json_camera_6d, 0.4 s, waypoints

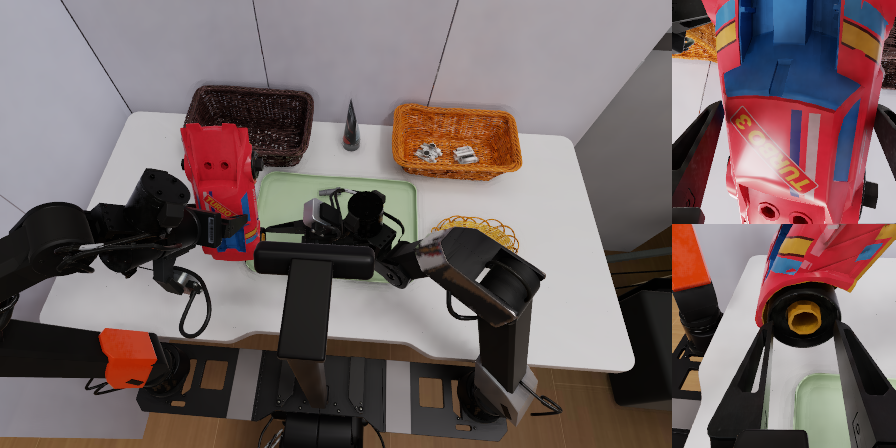R -118 29 710, -100 3 6, 0 -87 50, 35. L -193 -17 645, 33 -24 91, -94 -17 30, 90. Camera 799, 1 -49 -87
{"right": {"position": [-0.118, 0.029, 0.710], "rotation": [-0.072, -0.496, -0.865, 0.005, -0.868, 0.497], "gripper": 0.035}, "left": {"position": [-0.193, -0.017, 0.645], "rotation": [-0.083, 0.955, 0.284, -0.939, -0.170, 0.298], "gripper": 0.090}}

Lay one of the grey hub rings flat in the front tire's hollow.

{"right": {"position": [-0.093, 0.034, 0.719], "rotation": [-0.147, -0.423, -0.894, -0.038, -0.901, 0.432], "gripper": 0.054}, "left": {"position": [-0.192, -0.018, 0.645], "rotation": [-0.082, 0.955, 0.284, -0.938, -0.170, 0.301], "gripper": 0.050}}
